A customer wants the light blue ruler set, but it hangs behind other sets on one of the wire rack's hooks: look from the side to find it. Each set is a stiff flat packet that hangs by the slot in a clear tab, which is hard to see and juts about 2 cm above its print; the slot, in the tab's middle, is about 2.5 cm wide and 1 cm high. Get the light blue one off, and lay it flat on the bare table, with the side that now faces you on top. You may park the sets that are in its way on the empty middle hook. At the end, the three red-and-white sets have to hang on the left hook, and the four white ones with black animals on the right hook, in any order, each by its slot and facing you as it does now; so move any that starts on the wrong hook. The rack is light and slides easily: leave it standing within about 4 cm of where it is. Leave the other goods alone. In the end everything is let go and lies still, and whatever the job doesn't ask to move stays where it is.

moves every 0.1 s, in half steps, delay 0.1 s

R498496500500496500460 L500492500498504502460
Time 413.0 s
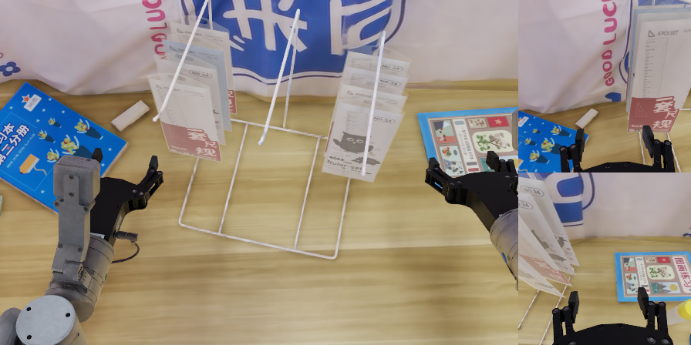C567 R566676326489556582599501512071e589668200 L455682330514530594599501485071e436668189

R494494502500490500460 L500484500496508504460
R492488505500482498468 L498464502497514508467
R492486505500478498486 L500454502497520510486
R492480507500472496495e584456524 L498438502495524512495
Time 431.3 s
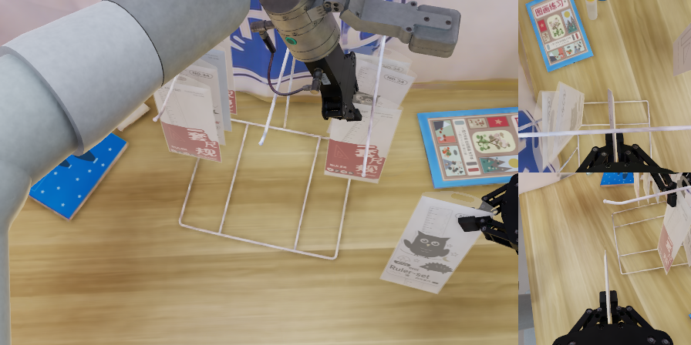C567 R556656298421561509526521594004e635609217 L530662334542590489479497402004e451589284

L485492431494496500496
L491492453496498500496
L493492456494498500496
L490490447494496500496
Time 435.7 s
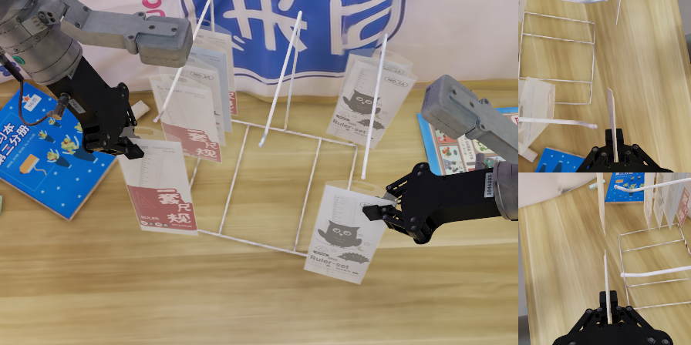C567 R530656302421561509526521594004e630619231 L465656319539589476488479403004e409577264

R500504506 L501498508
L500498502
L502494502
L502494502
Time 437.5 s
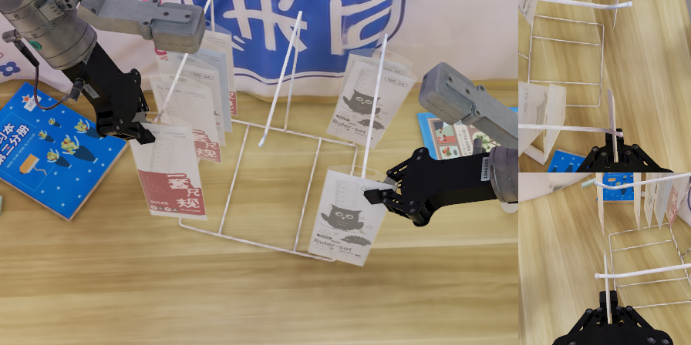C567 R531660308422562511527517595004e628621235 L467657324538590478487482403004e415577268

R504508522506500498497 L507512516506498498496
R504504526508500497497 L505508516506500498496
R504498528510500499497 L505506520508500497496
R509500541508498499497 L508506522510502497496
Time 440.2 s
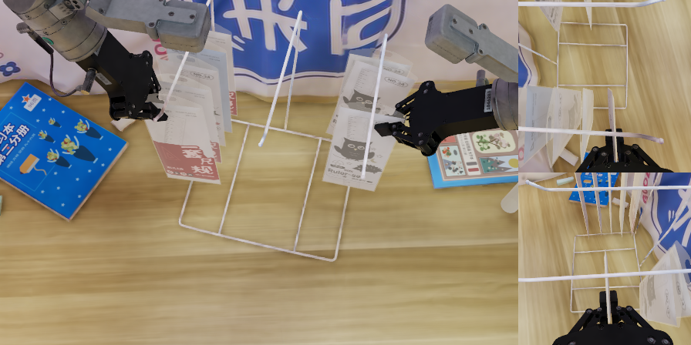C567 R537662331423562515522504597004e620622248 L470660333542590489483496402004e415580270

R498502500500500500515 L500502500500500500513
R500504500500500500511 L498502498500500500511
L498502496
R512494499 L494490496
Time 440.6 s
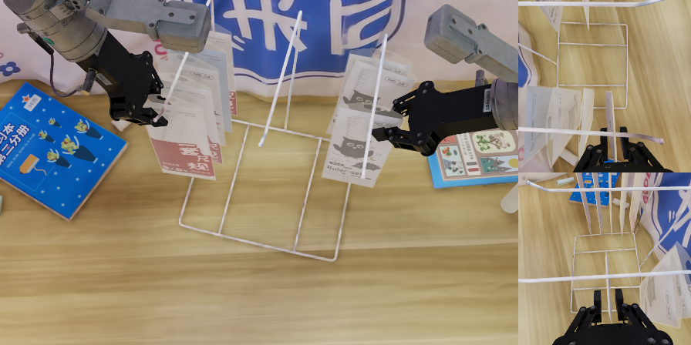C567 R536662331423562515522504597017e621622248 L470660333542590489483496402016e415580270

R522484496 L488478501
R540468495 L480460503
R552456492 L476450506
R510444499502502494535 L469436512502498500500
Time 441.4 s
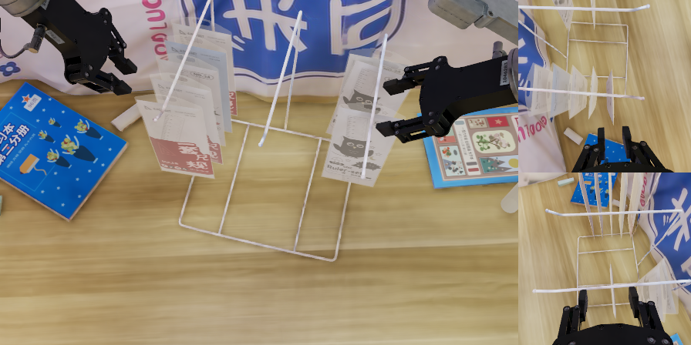C567 R535647330428568515524504597051e620616250 L461644337543590493488498401025e415571266

R456474503502500494500e482476529 L471500518500486498500e478524498
R456474503502500494500e480474529 L481500515500486494500
R450472507499502488500 L472502524502482496500
R434462507499500488500 L460504529502478498500
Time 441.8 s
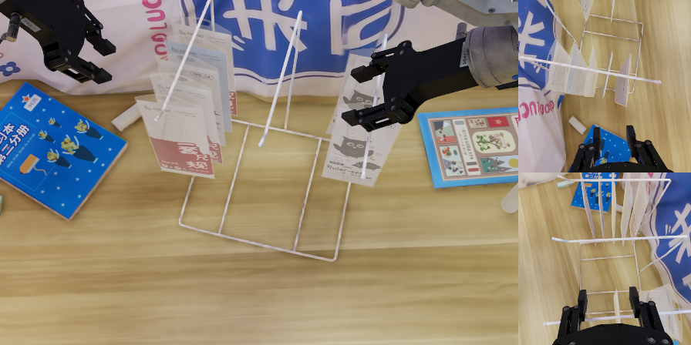C567 R525642330433572515525503597051e615612257 L455643342546589499500499400032e412575266

R458476505502498494500 L473504516500488498500
R454486507502498494500 L481504511500490498500e490518499
R443494510499502488500 L479504516500488498500e488520499
R424490505499500488500 L477500518500486496500
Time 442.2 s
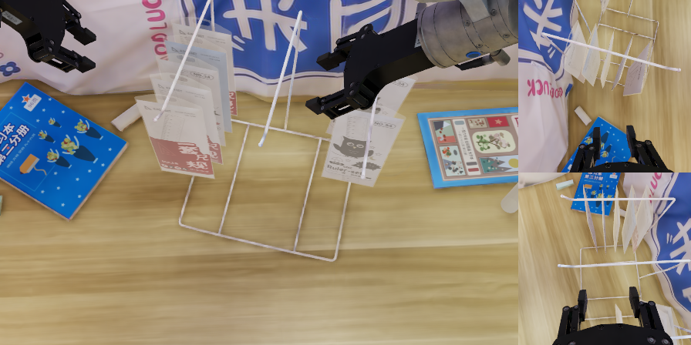C567 R515638331438577514525502597051e608608265 L449644346546588505510500400032e411577266

R452492503500500494500 L485500509500492498500
R454506505499500492500e465476522 L488502507500494498500
R445520510499502488500e452474527 L491502509500494498500
R438518504499500488500 L489502509500492500500
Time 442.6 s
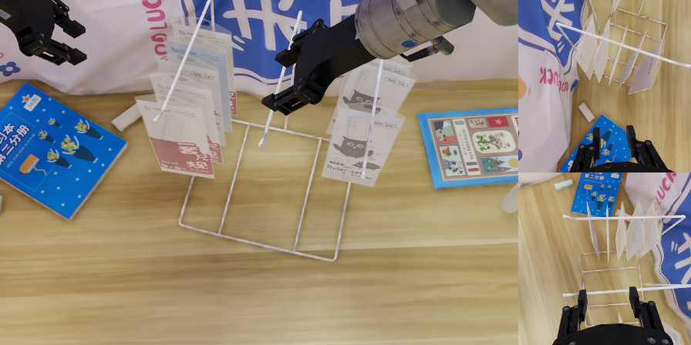C567 R503638332443581514526502597051e599605271 L446644349547588507515500401032e410579266

R460510501500500494500 L492500505
R468512502500500496500 L496500500
R470516506500502494500
R468518504500500494500e471480512
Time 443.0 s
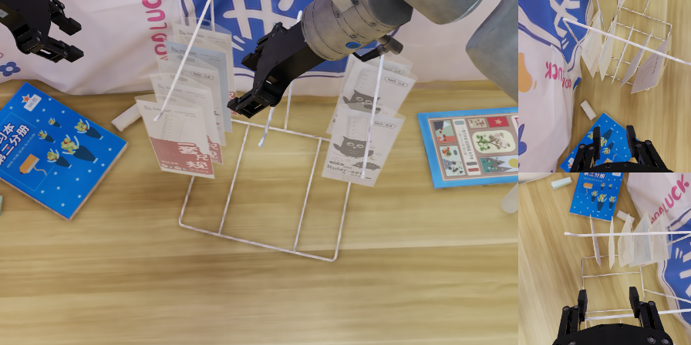C567 R495641333447584514526501596051e590603275 L445644350547588509518500402032e410579266

R474514504e476476508
R484506507502502496500
R492504505
R490506503500500498500
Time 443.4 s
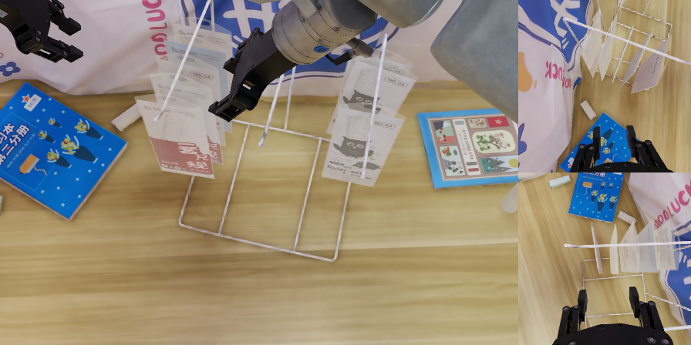C567 R490643333449585514526500596051e586600277 L445644350547588509518500402032e410579266

R490508503
R486506503500500496500e486478503
R488508503e484472503
R492502507
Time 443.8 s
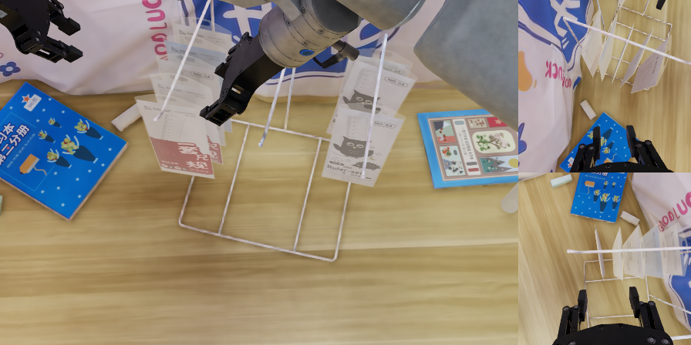C567 R487645333451586513526501596051e583599278 L445644349547588509518500402032e410579266

R496502504
R498502504
hold
hold
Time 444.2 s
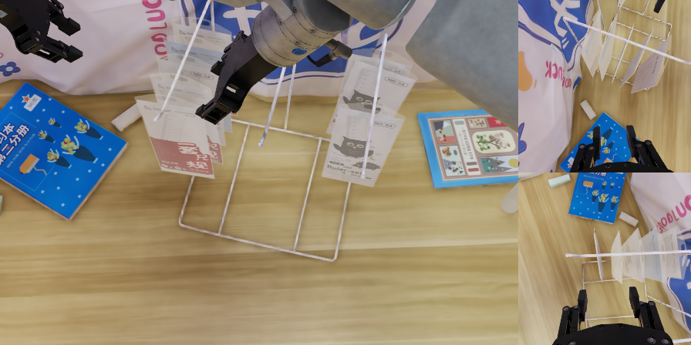C567 R486645333451586513526500596051e582597278 L445644349547588509518500402032e410579266

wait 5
R494512502
R488524505500502498500
R478542504
R474548502
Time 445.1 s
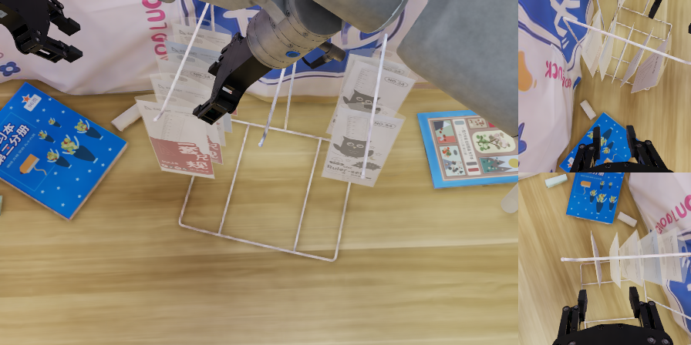C567 R485648335452587514527499596051e581598279 L445644349547588509518500402032e410579266

R482536499e486498503
R486528501e488490503
R490522507
R486524501
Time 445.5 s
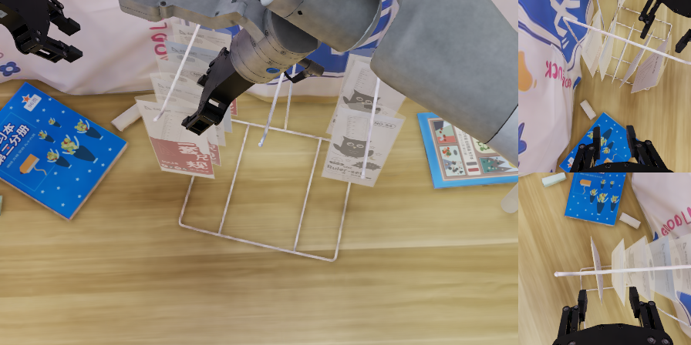C567 R481655335452587514527499596051e577599279 L445644349547588509518500402032e410579266

R488524499
R492516499
R494514498e494488500
R492514501e494484500
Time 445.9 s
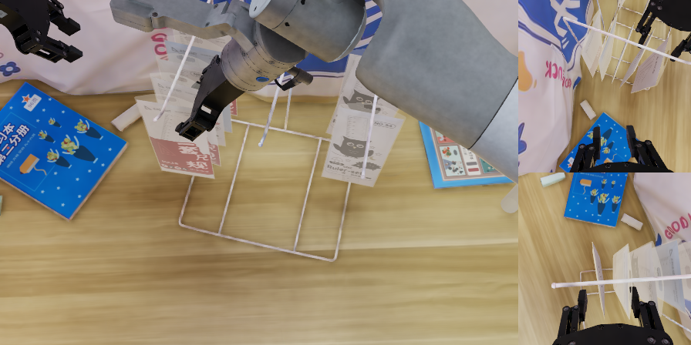C567 R478659335452587514527500596051e575601280 L445644349547588509518500402032e410579266

R496510504
R494510502
R494510500
R496508498498500500460
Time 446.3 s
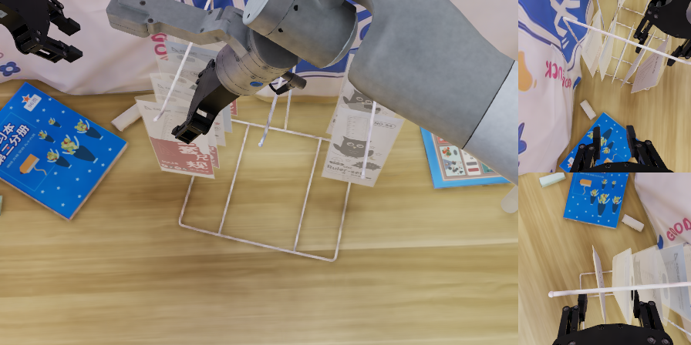C567 R477661335452587514527500596051e574599280 L445644349547588509518500402032e410579266

R498504500498500500460
R500502500500500500461
R500502498500500500479
R500502498500500500494
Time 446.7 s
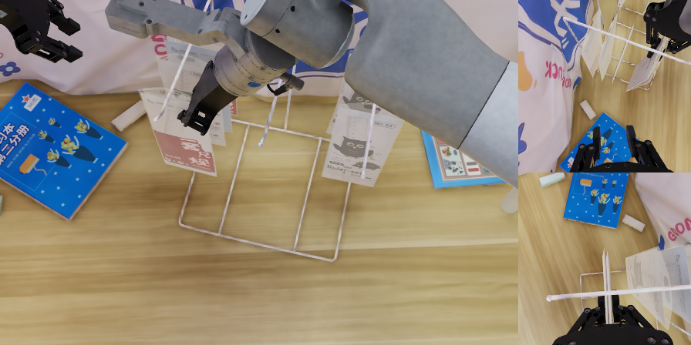C567 R477662335452587514527500596007e573600280 L445644349547588509518500402032e410579266

R500500498500500500494
R500500498500500500494e502492500
hold
hold
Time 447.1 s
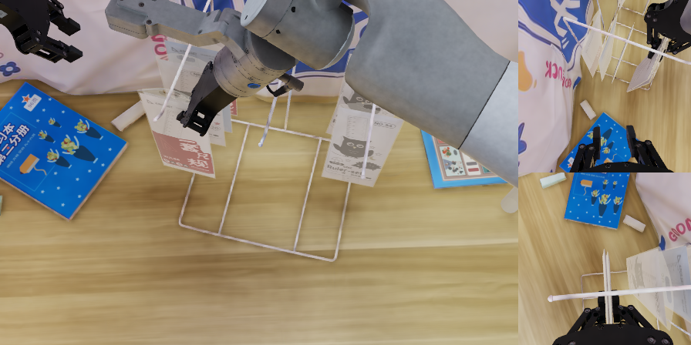C567 R477662335452587514528500596007e573599280 L445644349547588509518500402032e410579266

hold
hold
hold
R500498500
R500494500
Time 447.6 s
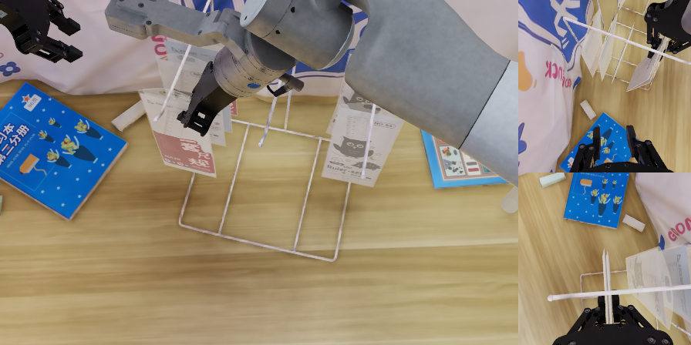C567 R477662335452587514527500596007e573599280 L445644349547588509518500402032e410579266

R497494492498500500494
R495494484496500502494
R492492478490502505494
R492494476484506505494e498486500
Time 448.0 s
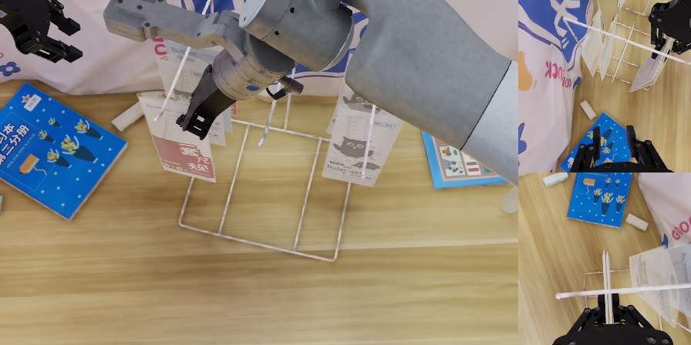C567 R477661333452587513528501596007e574599280 L445644349547588509518500402032e410579266

R490494477482506505494e496484500
R495490486486506503494
R493492480486504505494
R491494481488502505494
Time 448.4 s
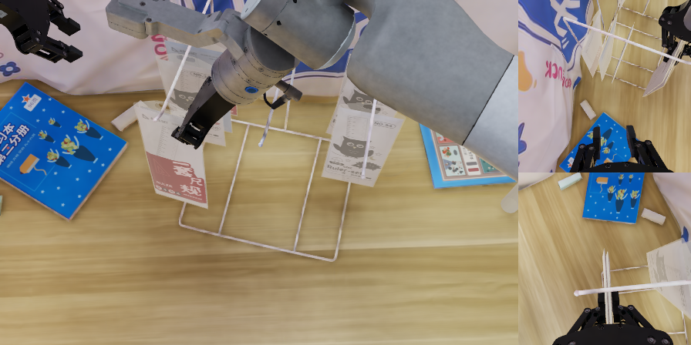C567 R475660328450586503532515594007e573597280 L445644349547588509518500402032e410579266

R493494482490500503494e496482500
R491490483490500505494e496474498
R493486488494500502494
R493486486492500503494
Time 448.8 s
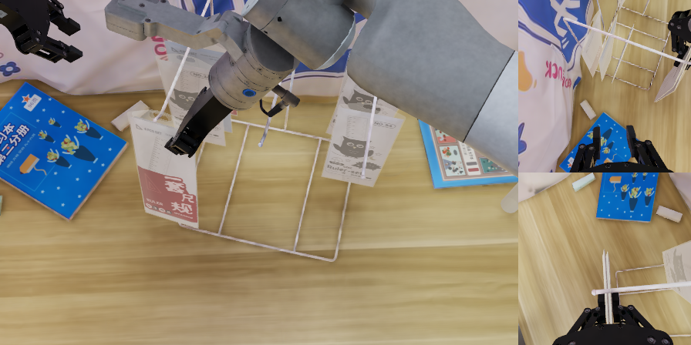C567 R474659324448585497532523592007e573595280 L445644349547588509518500402032e410579266

R491484481492500503494
R489480481e498476498
R488480475e504470496
R494480476
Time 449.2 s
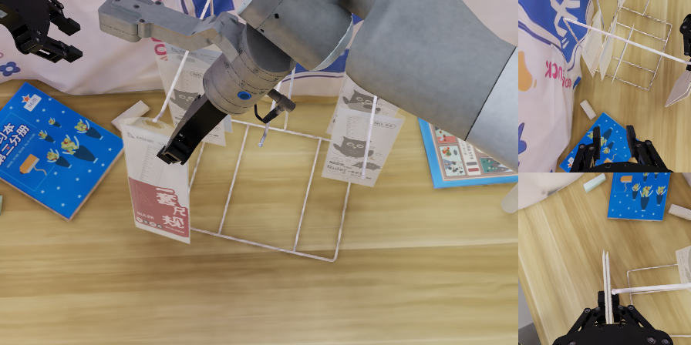C567 R472657319446584493531528591007e574593279 L445644349547588509518500402032e410579266

R507484457
R522488440
R517494461e533474490
R530496470e535466486 L510500499500504500500
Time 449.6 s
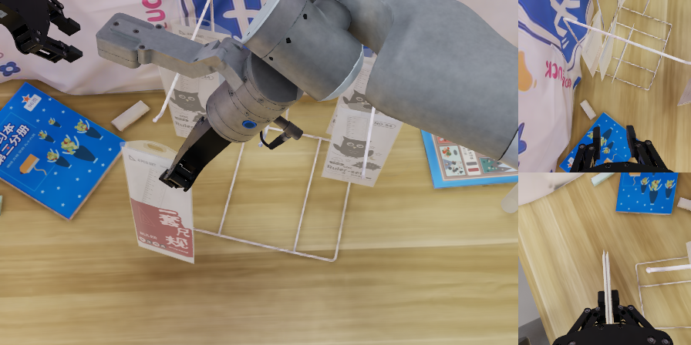C567 R474655310447584493531527591007e580591278 L445644349547588509518500402032e410579266

R550494468 L520500499500506500500
R555494462 L524500500500508500500
R560496472 L532500500500510498500
R567496481e562478468 L540500499500512498500
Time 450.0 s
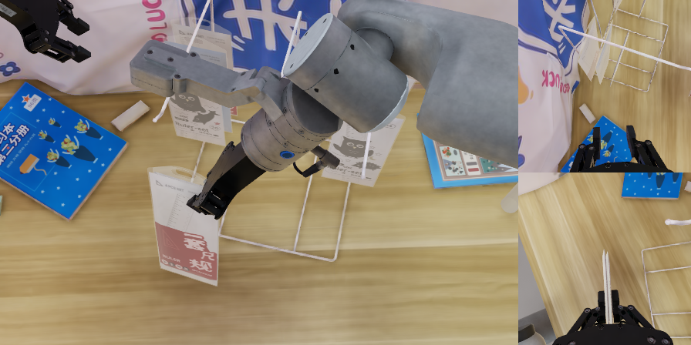C567 R484655303447584493531527591007e590586274 L448644349548588507514500401032e411579267

R571496485e560476464 L544502499500514500500
R546494493 L528502500500510500500
R544494493 L528502498500508500500
R557496488 L536500497500510500500
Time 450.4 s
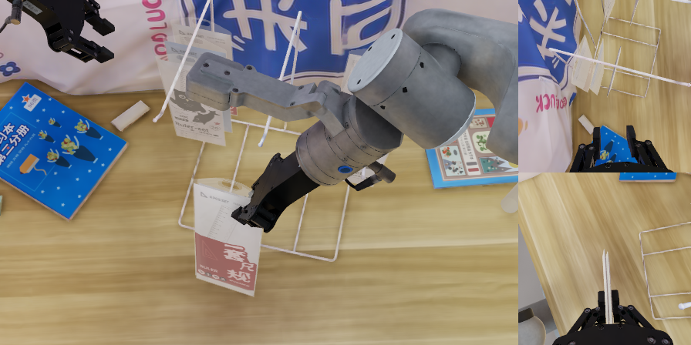C567 R495655300447584493531527591007e600584268 L455644349548588503507500400032e415579269

R571498487 L546500499500514500500
R544496493e532484472 L528502500500510500500
R543496491e530484470 L516512501
R557494488 L522520500500504500500
